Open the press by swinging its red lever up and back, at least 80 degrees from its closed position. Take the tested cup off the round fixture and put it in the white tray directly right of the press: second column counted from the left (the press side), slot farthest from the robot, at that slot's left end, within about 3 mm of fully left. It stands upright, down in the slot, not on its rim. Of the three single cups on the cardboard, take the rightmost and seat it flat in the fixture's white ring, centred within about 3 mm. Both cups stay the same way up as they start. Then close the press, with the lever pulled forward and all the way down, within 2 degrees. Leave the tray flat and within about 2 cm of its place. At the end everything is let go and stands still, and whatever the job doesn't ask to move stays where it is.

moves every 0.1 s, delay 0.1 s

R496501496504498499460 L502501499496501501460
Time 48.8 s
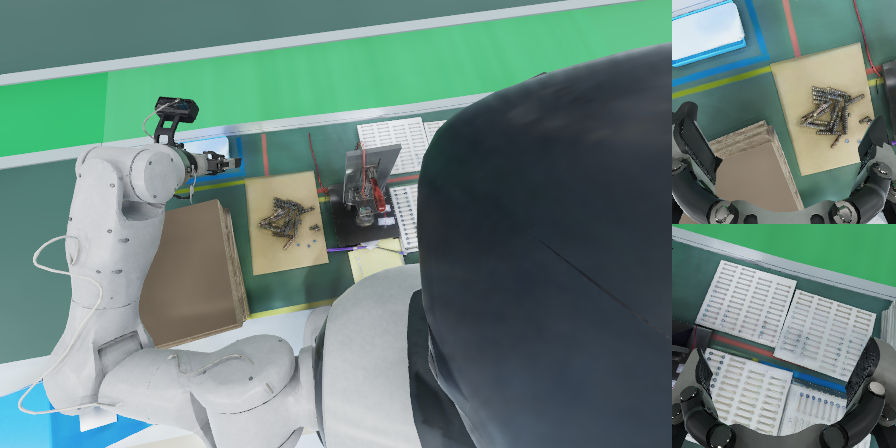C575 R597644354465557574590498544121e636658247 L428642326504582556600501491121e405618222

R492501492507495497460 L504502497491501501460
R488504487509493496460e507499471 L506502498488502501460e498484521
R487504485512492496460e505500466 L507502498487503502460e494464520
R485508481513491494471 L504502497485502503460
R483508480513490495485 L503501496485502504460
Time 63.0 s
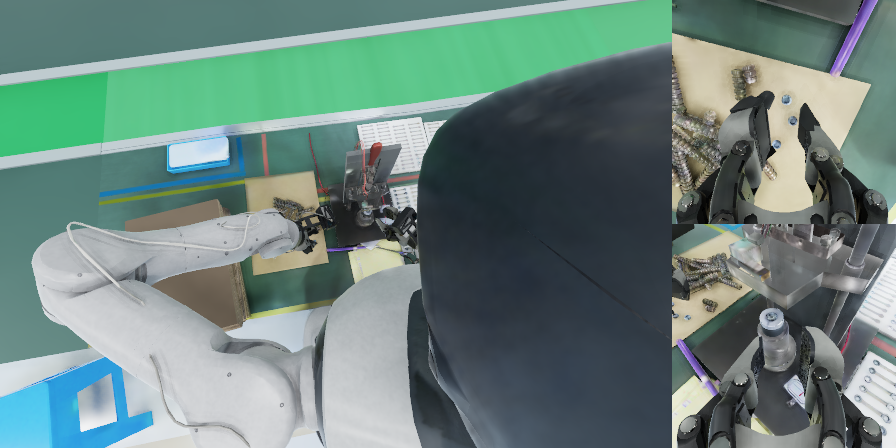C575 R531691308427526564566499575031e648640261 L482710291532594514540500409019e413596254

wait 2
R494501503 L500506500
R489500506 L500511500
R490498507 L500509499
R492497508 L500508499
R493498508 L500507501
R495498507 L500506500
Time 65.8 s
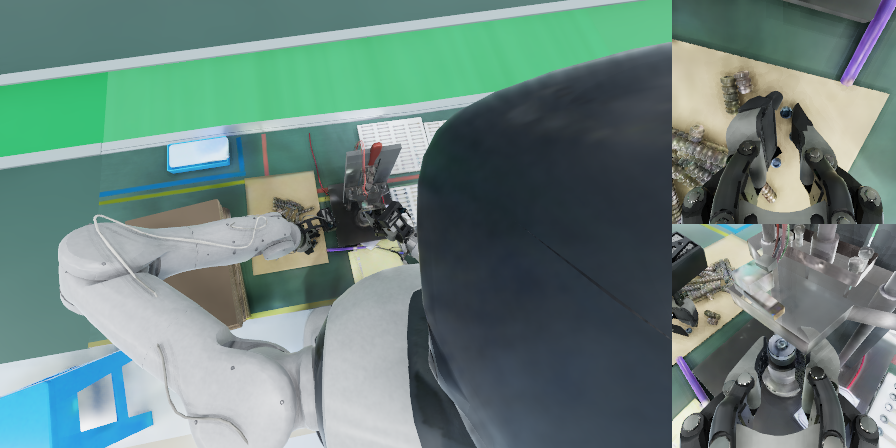C575 R523692312427526562565501576024e643645265 L482718291532594515540501409007e415599257

R504499506
R504499506
R504499506
R504499506
R504499506
R504499506
R504499506
R504499506
R502499503502502500514
R500499500502502500507
hold
R498498497
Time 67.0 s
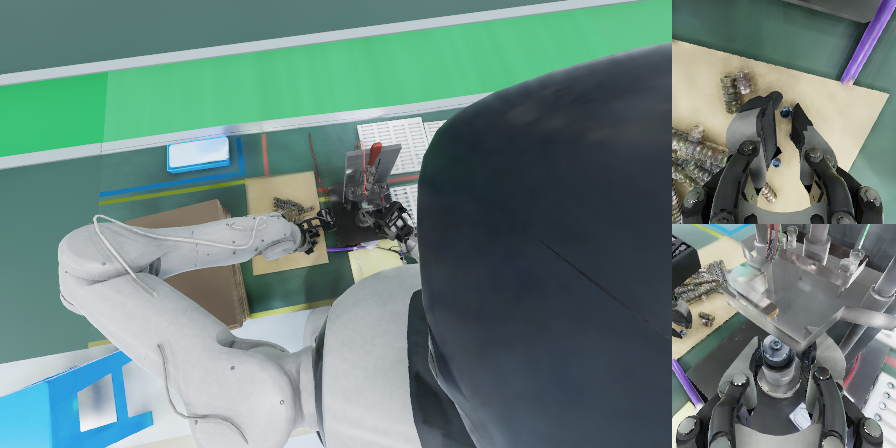C575 R523692313428525565567499574032e642645264 L482718291532594515540501409007e415599257

R499497498
R499497499
R500497501
R501498503
R502498504
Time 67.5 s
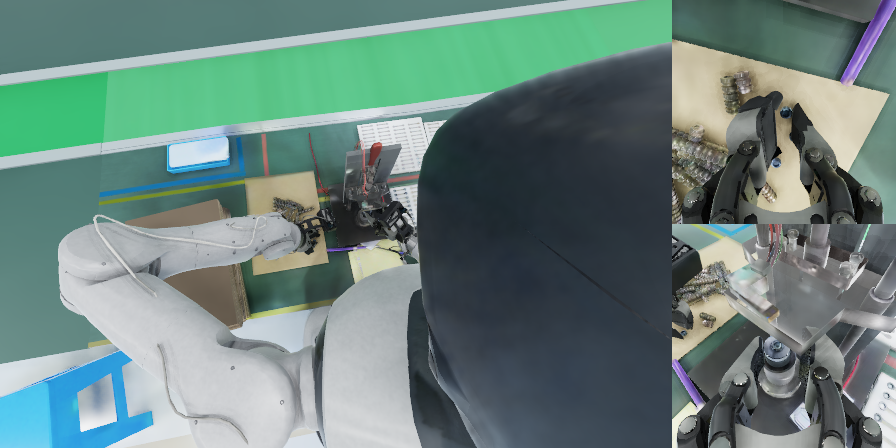C575 R524691313428526565567500575031e642645264 L482718291532594515540501409007e415599257

R501500503
R500502501
hold
hold
R499502499
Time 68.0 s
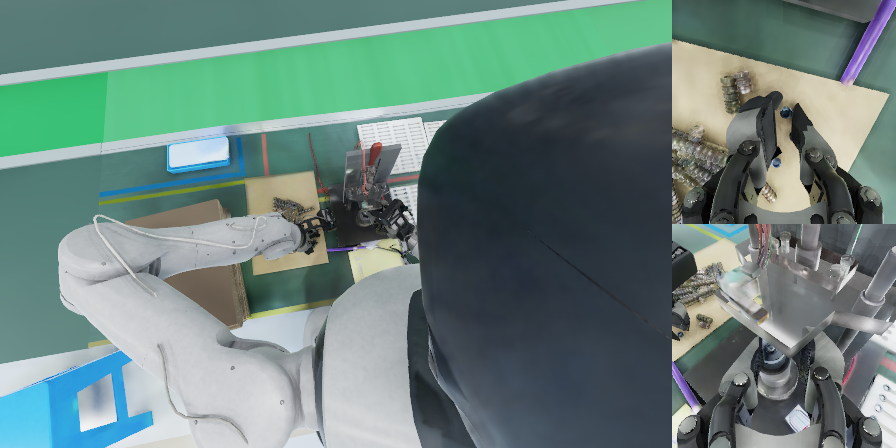C575 R524691314428525565567500575031e643645265 L482718291532594515540501409007e415599257

R499502499
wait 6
R501501499499500499495
R501501499499500499495
R501501500499500500490
R502501501500500500490
R502501501500500499490
R502501501500500499490
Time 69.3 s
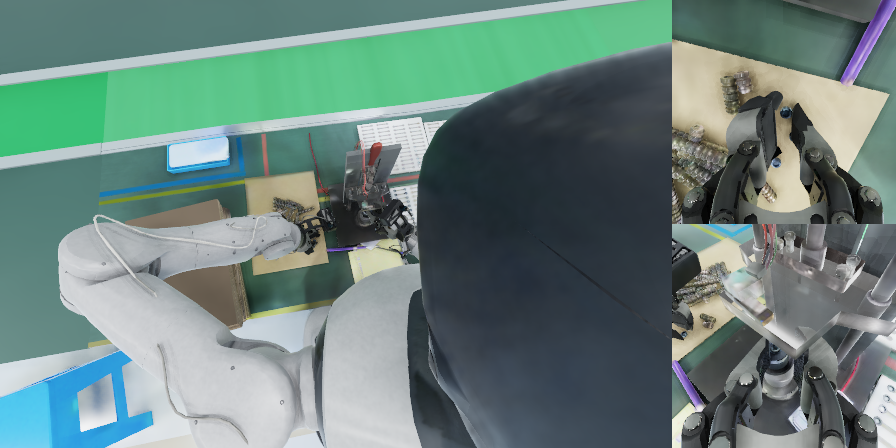C575 R524691313427525564566500575018e643645265 L482718291532594515540501409007e415599257

R501501501500500500491
R501501501500500500492
R501501501500500500494
R500501500500500500495
R500501500500500500495
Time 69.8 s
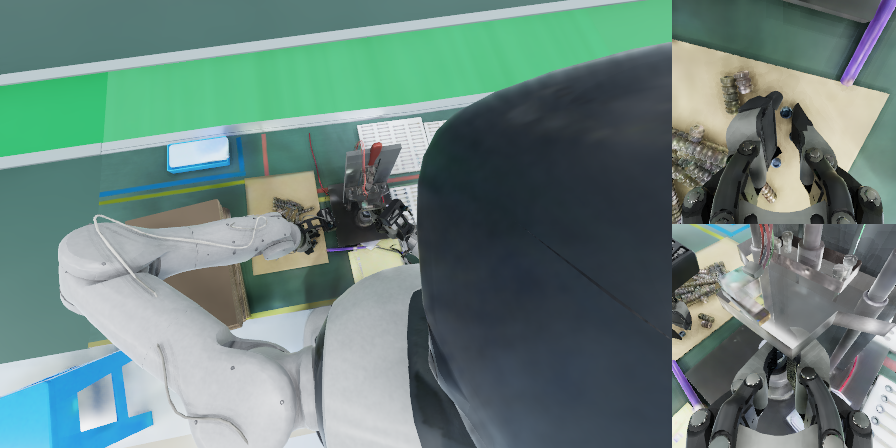C575 R524691314427525564566500575007e643644265 L482718291532594515540501409007e415599257

R500501500500500500495
R500501500500500500495
R500501500500500500505
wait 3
R504499496 L500496499501499498500
R508498492 L502492500502497496500
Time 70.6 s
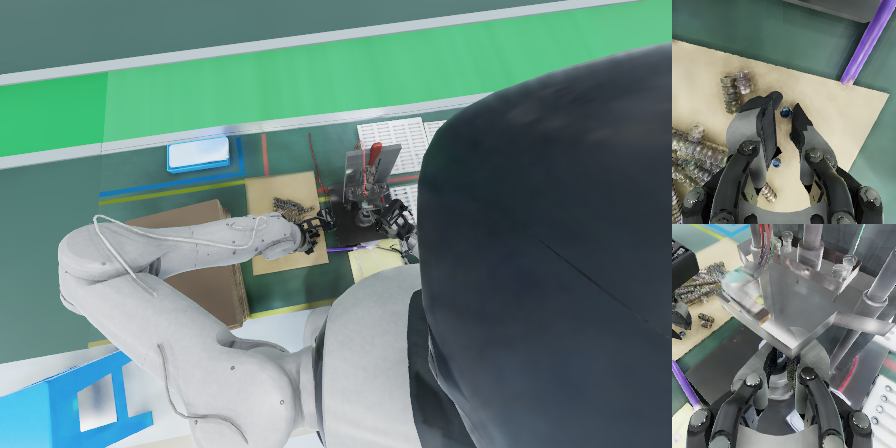C575 R524691314427525564566500575007e644644264 L482717291532594515541500409007e414599257

R516498485 L504484502504496494500
R520497480 L505479505505496492500
R524497486497495497500 L505475505506495491500
R525495494495491494500 L505473505507494490500
R529494506496489491500 L507474505507493489500
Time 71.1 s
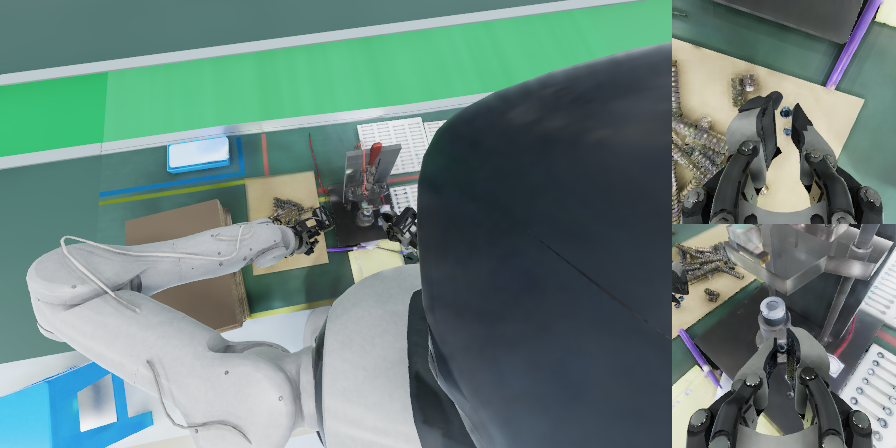C575 R534693307426532559563501578007e650636261 L484709291542588523547501412007e409598248

R529494511497487490500 L508476506507493489500
R525496519498487489500 L511479506507494490500
R521498523499487488500 L513481505508494490500
R517499526500487488500 L516484505508494490500e496509487
R514500528500487488500 L518486504507494491500
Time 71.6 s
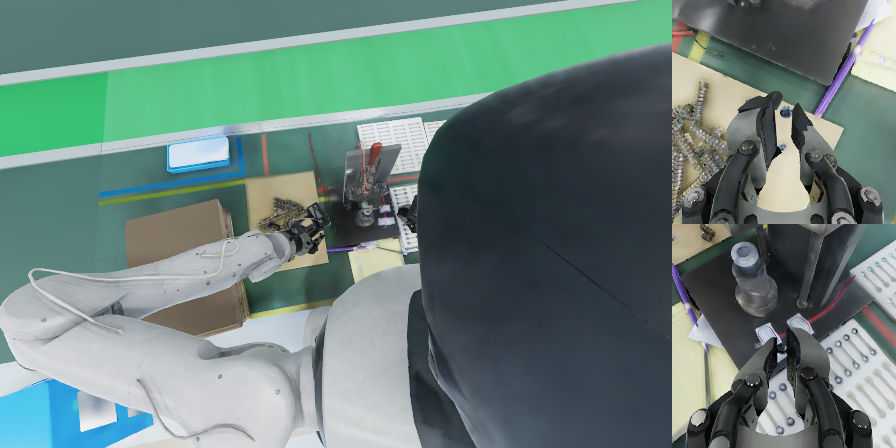C575 R547696311424553537542498591007e657622260 L490699293554575539557501418007e405598238

R512501529500487488500 L521488505508494491500
R510501529500487489500 L522490505508494490500
R508501528500486489500 L524492504508494490500
R508501528500486489500 L525493504508494491500
R507501528500486489500 L526494503507495491500
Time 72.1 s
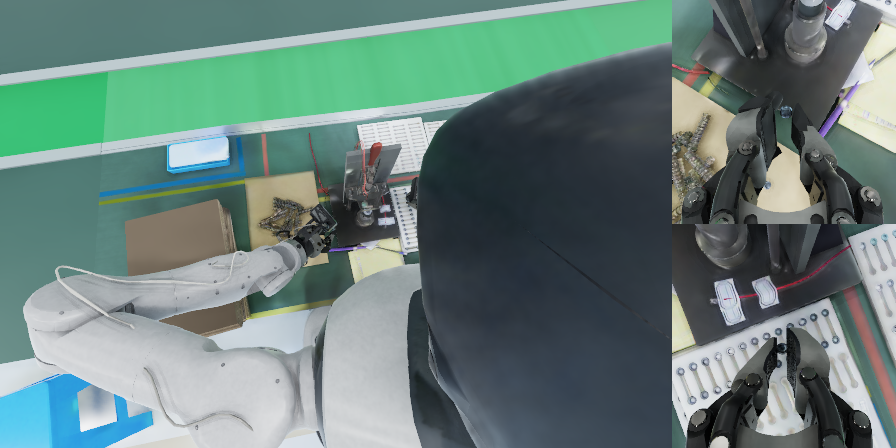C575 R557702322433573516518495598007e654622267 L500694296560558555567503425007e406605239

R507502528500486488500 L526494503507495490500
R506502526500487489500e480511523 L523495505507495491500
R503500523500489491500e481509521 L521496504506495493500
R500500517500491494500 L516497504505496494500e507521504
R498499513500493496500 L513498506504498495500e506517502
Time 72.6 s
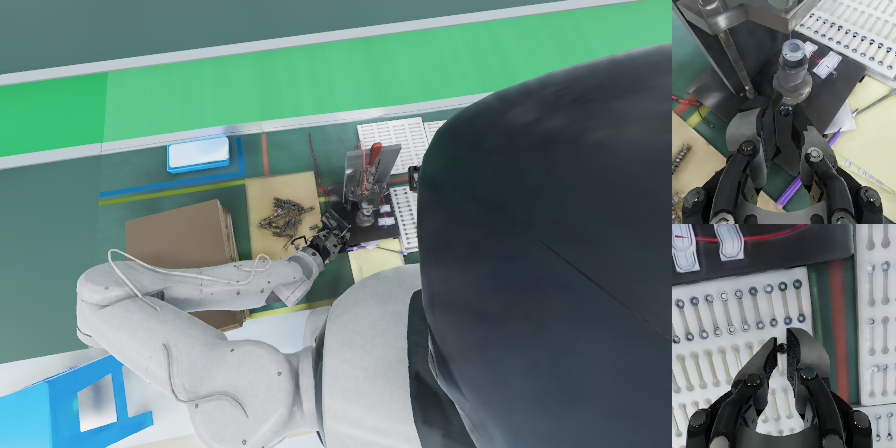C575 R564706333449586501496497600007e647626277 L511691298561542567573501432007e410615245

R499499510500494497500 L509499509504499497500
R498499508500495497500 L508498509504499497500
R498498507500495498500 L506499508503499498500
R496498505500496499500 L505500507502499498500
R497498505501497499500e494492510 L504498507503499498500
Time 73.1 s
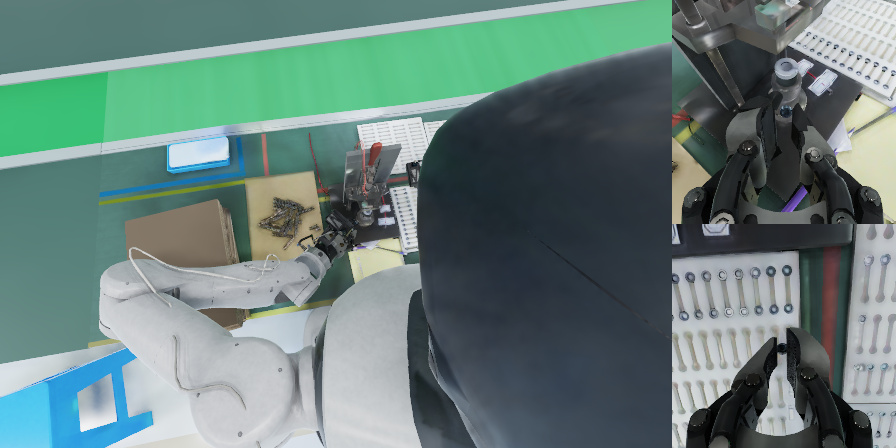C575 R566707337456590495488499599007e642626282 L516692300563534570574500433007e413621247

R496498504500496499500e495490510 L504499506503499499500
R497497505500496499500 L504499506502499499500
R496496505500497499500 L505498506502500498500
R495497502 L502498505
R494496501 L501499503
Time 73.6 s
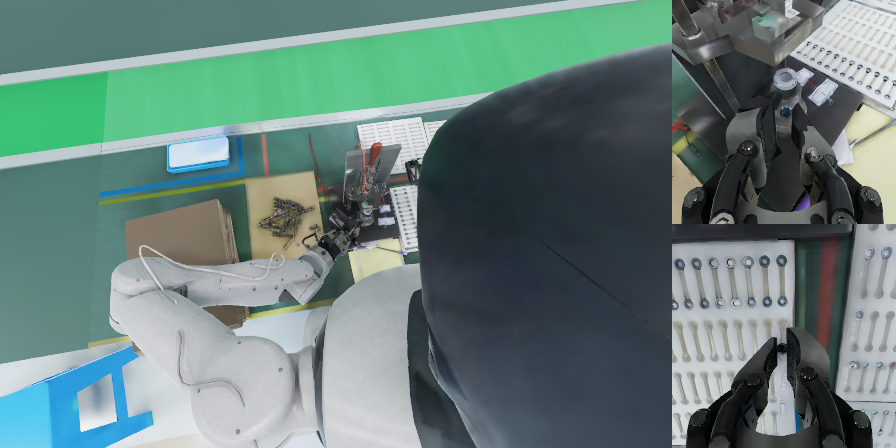C575 R567708339459591493485500599007e640624285 L517692302563531571575500434007e414623248

R494496500 L500498502
R495496500 L500498503
R495497500 L500498503
R494497500 L500498503
R495497500 L500498502
R497498500 L500499501
R498498500 L500499501
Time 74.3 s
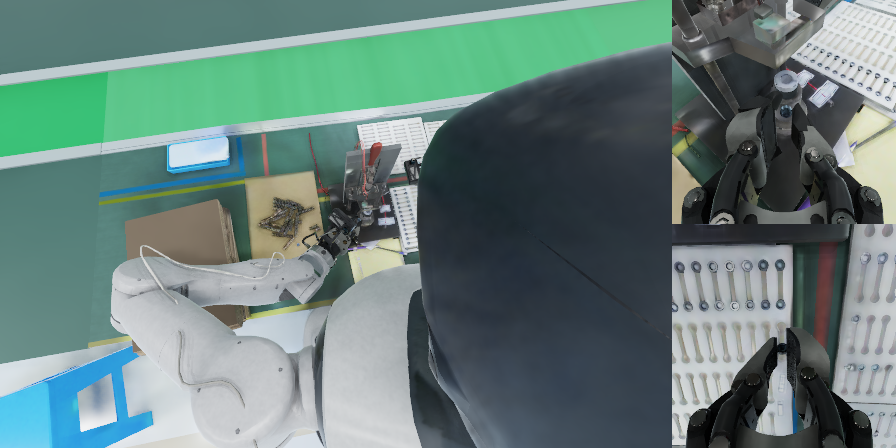C575 R566707339459591493484500599007e639624286 L518691302563531571575500434007e415623249

hold
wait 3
R496504499 L505501506499500502500
R492507498500499500500 L511502511497500503500
R492512497 L513498513
R495516497 L511497512
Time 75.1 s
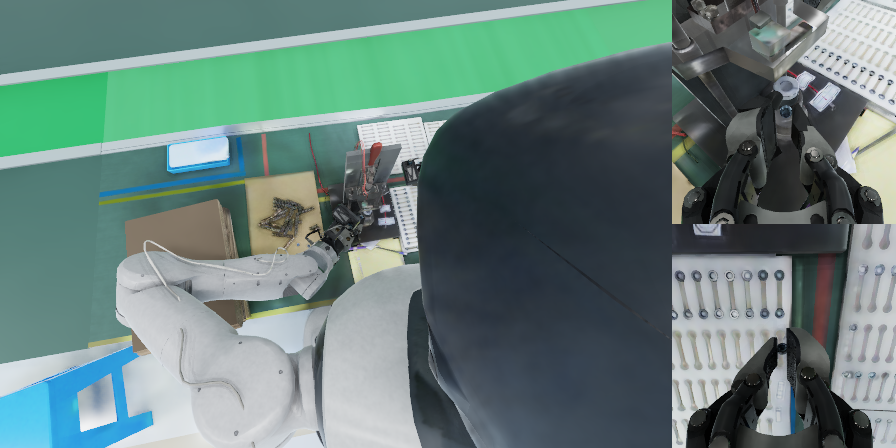C575 R563708339458591493482499598007e638624286 L520692305562534571575500434007e416624251

R499515497 L507499509
R500512497e498495504 L505500507
R501509499e499492505 L503501505
R503505501 L502501503
R503502502501500499514 L501501501500500500514
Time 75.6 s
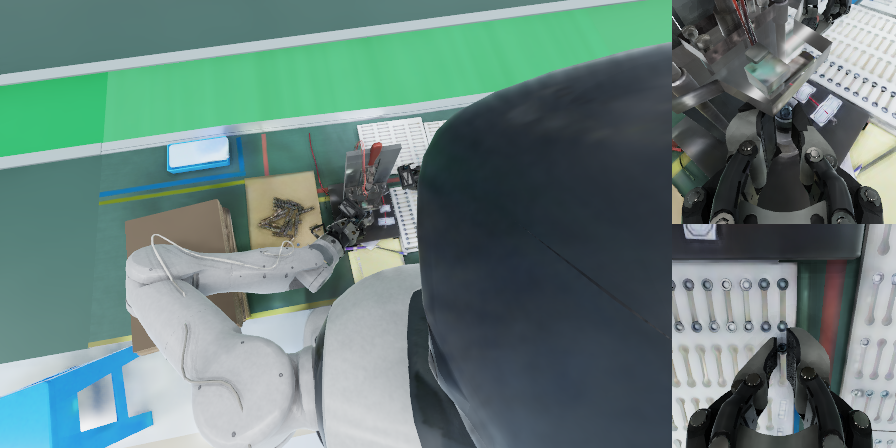C575 R562713338458590492482500598007e636625288 L523691309562534571575501434007e419624254

R502502500500500500510 L500501500500500500509
R501501500500501500507 L500501500500500500506
R502502500
R502502499
R501501499
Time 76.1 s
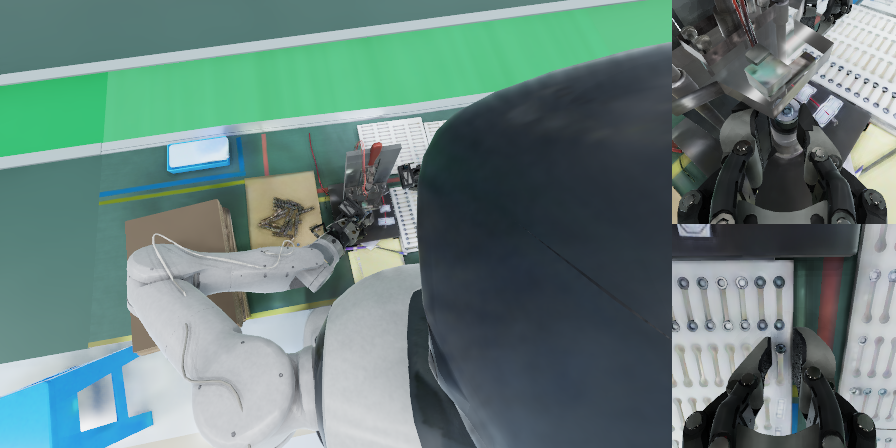C575 R562713338458591493483499598017e636624288 L524692309562534571575501434017e419625254

R503501500 L496499499
R506500501 L493499497
R510500504 L492499500
R514500507e502491502 L493499503
R512500510e499490505 L497499505
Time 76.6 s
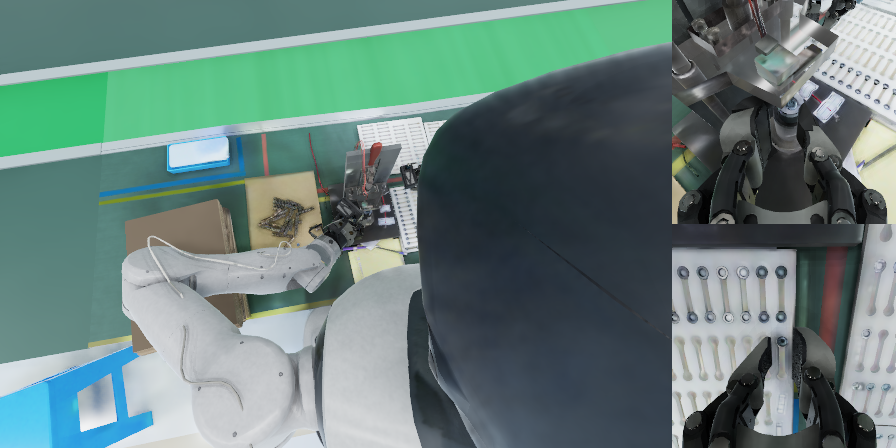C575 R565713338458590493482500598017e637624288 L522691309562534570575500434017e418624253

R510499512 L500500506
R500500508 L503500505
R493501503 L503501504
R488501500 L502502503
R488501499e493494507 L501501502
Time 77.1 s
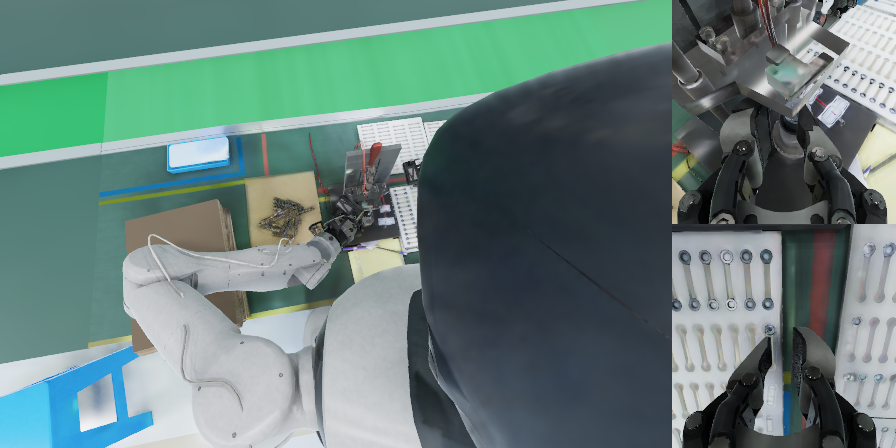C575 R566714341458591493483499599017e636622290 L522692311562534571575501434017e418624254

R492497498e497490506 L496500494
R497492499 L492499488
R499492501 L492500489
R502493501 L493500491e494500489
R502492500 L494500491e494501489
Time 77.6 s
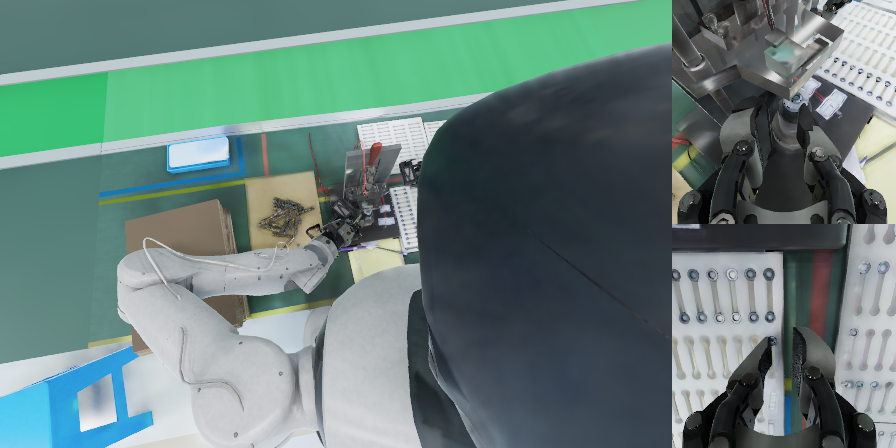C575 R564712341458591493483500599017e635618291 L519691308562534571575501434017e416623251

R502492500 L495501491
R501493500e501488502 L496500493
R501494500e501488503 L496500494
R502493501 L496500494
R500494500 L497500494
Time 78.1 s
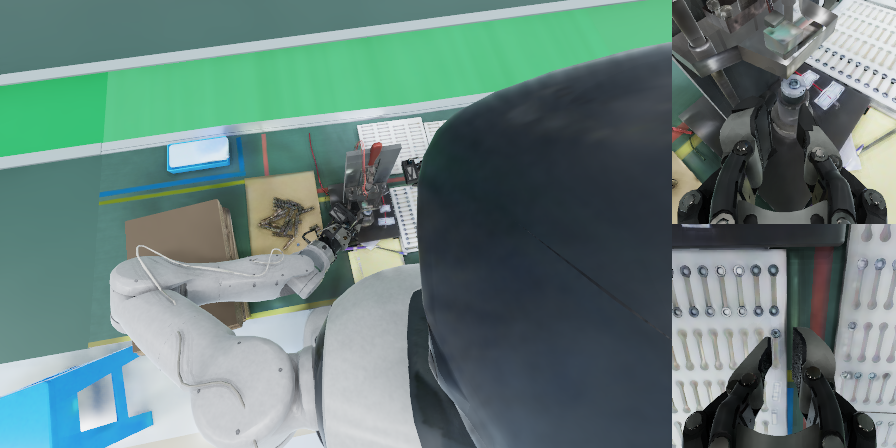C575 R565709340458591493483500599017e636616291 L517691305562534571575501434017e414623248

R501495500 L497501494
R501496500 L498500495
R500497501 L498500497
Re499494503
Re498494503
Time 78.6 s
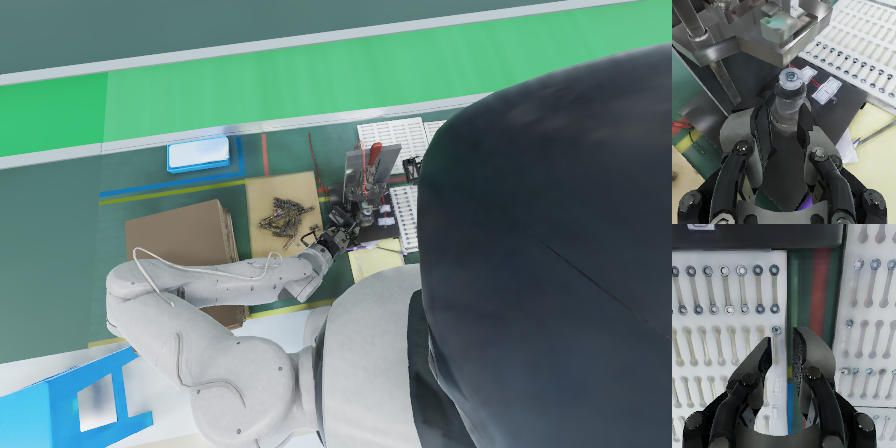C575 R565708340458591493483500599017e637614291 L516692303562534571575501434017e414622247

hold
hold
hold
hold
hold
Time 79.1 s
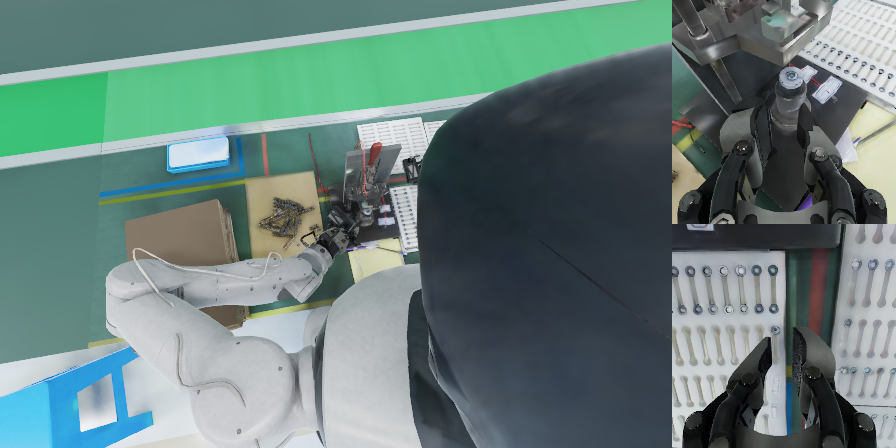C575 R565707340459591493483499599017e637613291 L516692303562534571575501434017e414622247

hold
hold
R497485498500500501514
R495470496500500501514
R493454496500500502510
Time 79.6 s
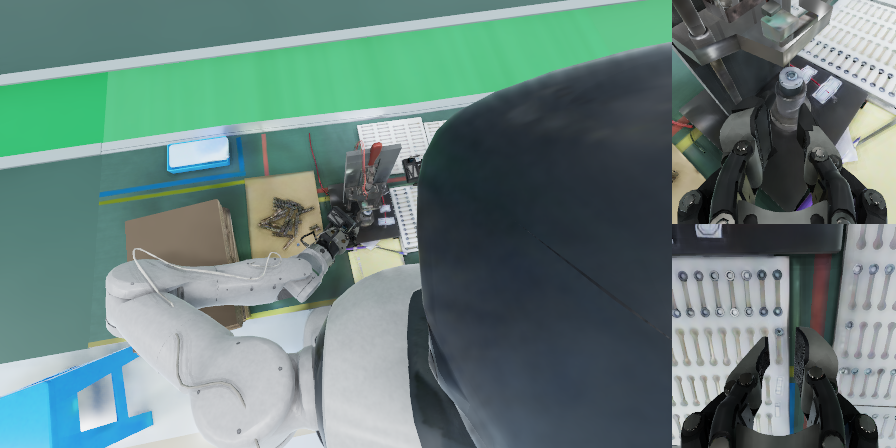C575 R563702339458590492483500599029e638610291 L516692303562534571575501434017e413622247

R491446496
R490442497501500503500
R490441497501500503500
R491441497501500503500
R490441496
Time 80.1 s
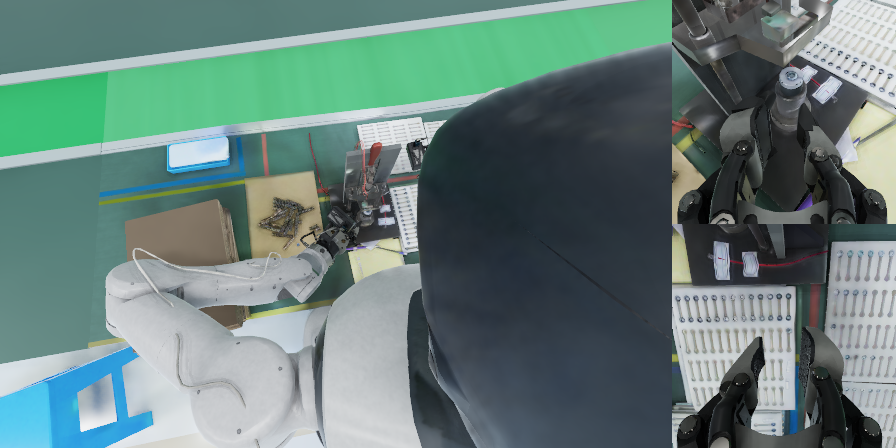C575 R559678336454588491483501599031e642602288 L516692303562534571575501434017e413622247

R490442496501500502500
R490442496501500503500
R491442497501501503500e503488496
R491441497501501503500e501489497
R485443496501500503500
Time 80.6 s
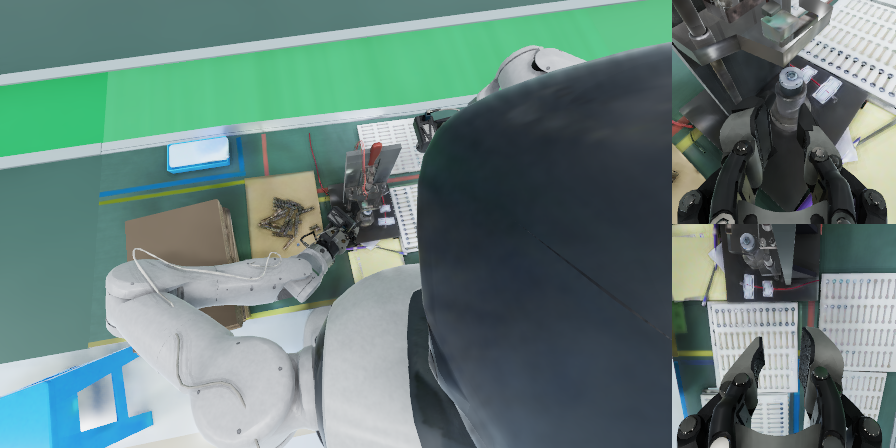C575 R554650332450586490484502599031e643592286 L516692303562534571575501434017e413622247

R480445496
R468453496502500501500
R459461497e476483516
R465476497e478489515
R475487498
